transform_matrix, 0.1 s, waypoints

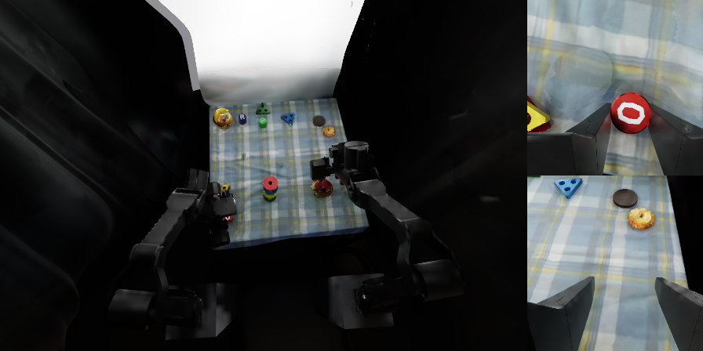R 423 -206 71, 72 7 -69, 10 -99 0, 50. L 261 145 26, 7 -40 -91, -99 -17 -1, 25. Camera 51 33 875, 38 -1 -93, -5 -100 -1
right matrix: 0.687 0.100 0.720 0.423 0.072 -0.995 0.070 -0.206 0.723 0.004 -0.691 0.071; gripper: 0.050
left matrix: 0.152 -0.986 0.073 0.261 -0.902 -0.169 -0.398 0.145 0.405 -0.005 -0.914 0.026; gripper: 0.025

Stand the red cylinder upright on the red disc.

right matrix: 0.688 0.092 0.720 0.423 0.066 -0.996 0.064 -0.207 0.722 0.004 -0.691 0.071
left matrix: 0.147 -0.987 0.072 0.261 -0.903 -0.163 -0.398 0.145 0.404 -0.006 -0.915 0.046; gripper: 0.020
